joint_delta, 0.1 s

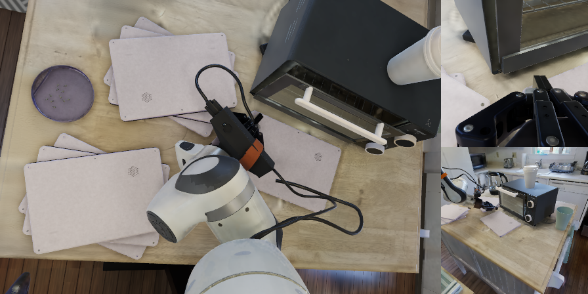R joints 38 32 -30 -133 -108 138 -14, 571 -73 43, 59 -67 -44, -75 -66 0, 2. Camera 454 202 735, 7 -26 -96, -3 -97 26

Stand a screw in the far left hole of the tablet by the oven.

R486528503531497510501498
